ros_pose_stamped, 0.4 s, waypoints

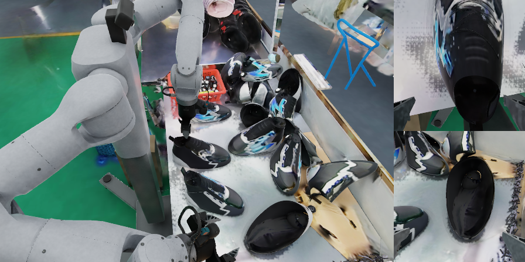R 253 -407 204, 77 29 -58, 35 -94 0, 82. L 200 30 158, -3 1 -100, -23 -97 0, 82. Camera 141 -603 850, 11 66 -74, 99 -16 0
right_pose: {position: {x: 0.2535, y: -0.4073, z: 0.2044}, orientation: {x: -0.873, y: -0.159, z: -0.453, w: 0.082}}
right_gripper: {position: 0.0818}
left_pose: {position: {x: 0.1997, y: 0.0304, z: 0.1585}, orientation: {x: -0.993, y: 0.115, z: 0.017, w: 0.004}}
left_gripper: {position: 0.0818}

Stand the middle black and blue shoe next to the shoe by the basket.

left_pose: {position: {x: 0.1958, y: 0.0129, z: 0.1578}, orientation: {x: -0.993, y: 0.117, z: 0.017, w: 0.003}}
left_gripper: {position: 0.0826}
